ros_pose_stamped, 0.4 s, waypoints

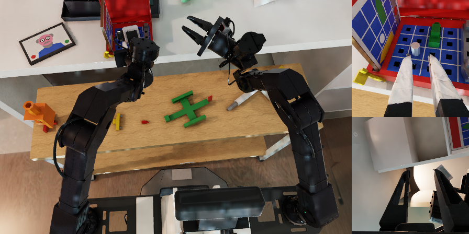R 515 -14 159, 52 82 25, -21 40 -89, 31. L 541 178 55, 91 30 -29, 28 -95 -10, 19. Camera 6 55 705, 38 -3 -93, -6 -100 0
right_pose: {position: {x: 0.5153, y: -0.0145, z: 0.1585}, orientation: {x: -0.543, y: 0.286, z: -0.062, w: 0.787}}
right_gripper: {position: 0.0313}
left_pose: {position: {x: 0.5412, y: 0.1776, z: 0.0545}, orientation: {x: -0.799, y: -0.085, z: -0.582, w: 0.124}}
left_gripper: {position: 0.0192}

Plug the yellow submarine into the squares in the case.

right_pose: {position: {x: 0.5153, y: -0.0145, z: 0.1586}, orientation: {x: -0.543, y: 0.285, z: -0.062, w: 0.787}}
right_gripper: {position: 0.0321}
left_pose: {position: {x: 0.5350, y: 0.1746, z: 0.0643}, orientation: {x: -0.797, y: -0.084, z: -0.585, w: 0.121}}
